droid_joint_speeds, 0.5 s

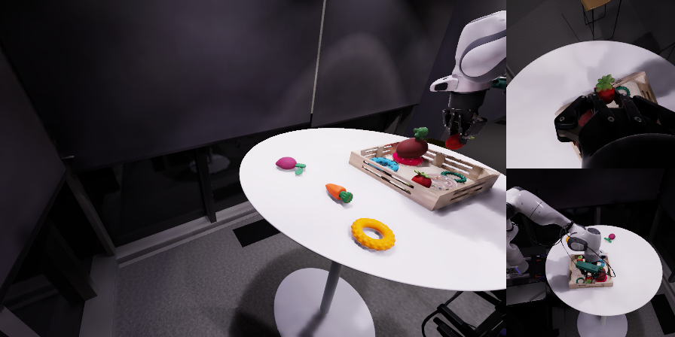R joints -27 19 -1 -110 -19 126 -73, 522 -330 109, -13 -22 -97, -84 54 -1, 38. Camera 275 565 378, 77 -40 -49, -47 -88 -3

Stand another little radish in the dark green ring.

[0.51, 0.20, -0.04, -0.04, -0.78, -0.65, 0.99, 1.00]
